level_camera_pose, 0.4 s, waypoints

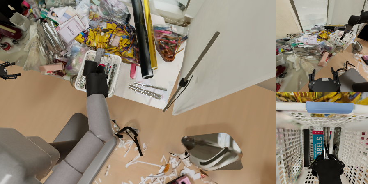R -224 1038 341, 3 99 13, 98 0 -18, 14. L -693 914 351, 69 57 45, 55 -1 -84, 70. Camera 1064, 0 97 23, 100 1 0
R444759335503599513598500482014 L327729338569557545555499416070

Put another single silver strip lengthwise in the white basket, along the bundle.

R444760335503599513598500482029
